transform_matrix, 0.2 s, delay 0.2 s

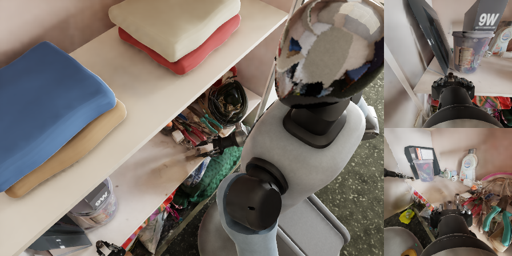R 337 -30 37, 63 63 -45, 71 -71 0, 48. L 353 502 32, 89 3 -45, 3 -100 0, 22. Camera -46 445 1124, 37 -42 -83, -75 -66 0
right matrix: 0.320 0.706 0.632 0.337 0.318 -0.708 0.630 -0.030 0.892 -0.001 -0.451 0.037; gripper: 0.048
left matrix: 0.453 0.033 0.891 0.353 0.013 -0.999 0.030 0.502 0.892 -0.002 -0.453 0.032; gripper: 0.022

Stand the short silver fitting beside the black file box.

right matrix: 0.327 0.706 0.628 0.337 0.325 -0.708 0.627 -0.031 0.888 -0.001 -0.461 0.037; gripper: 0.004
left matrix: 0.454 0.034 0.891 0.353 0.014 -0.999 0.031 0.503 0.891 -0.002 -0.454 0.031; gripper: 0.042
